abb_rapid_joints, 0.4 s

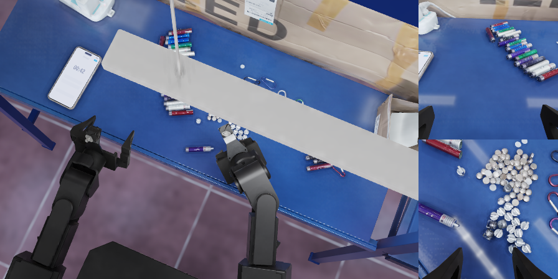R joints -27 8 21 -82 -19 31 68, 509 -52 67, 43 40 -81, 77 -62 11, 47. L joints -5 -4 2 106 5 1 -32, 437 234 79, 93 2 -37, 3 -100 2, 99. Camera 207 -108 1387, 22 9 -97, 40 -92 1
T_ROB_R: MoveAbsJ [-27.4,8.3,21.1,-81.9,-19.1,31.3,68.0], vmax, fine, tool0;
T_ROB_R: g_MoveTo 46.5;
T_ROB_L: MoveAbsJ [-5.0,-3.8,2.0,105.7,5.1,0.7,-32.4], vmax, fine, tool0;
T_ROB_L: g_MoveTo 98.9;

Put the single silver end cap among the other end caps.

T_ROB_R: MoveAbsJ [-39.5,3.3,26.6,-64.5,-24.1,39.8,71.7], vmax, fine, tool0;
T_ROB_R: g_MoveTo 35.7;
